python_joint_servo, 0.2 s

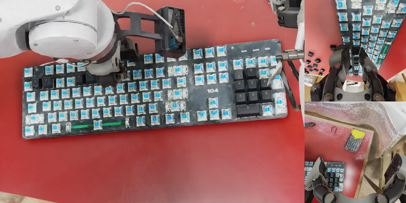R joints -88 -79 92 -126 -77 -3 63, 463 -242 194, 81 12 -57, 16 -99 2, 121. L joints 7 -72 13 -86 22 -9 -68, 385 51 63, 6 1 -100, -99 -13 -7, 13. Camera 112 -205 848, 26 24 -94, 10 -97 -22
right.servo_j([-1.536, -1.371, 1.602, -2.193, -1.352, -0.055, 1.105])
right.gripper.move(0.121)
left.servo_j([0.123, -1.249, 0.233, -1.507, 0.384, -0.161, -1.193])
left.gripper.move(0.013)

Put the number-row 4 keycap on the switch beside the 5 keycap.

left.servo_j([0.113, -1.198, 0.236, -1.553, 0.383, -0.169, -1.193])
left.gripper.move(0.006)
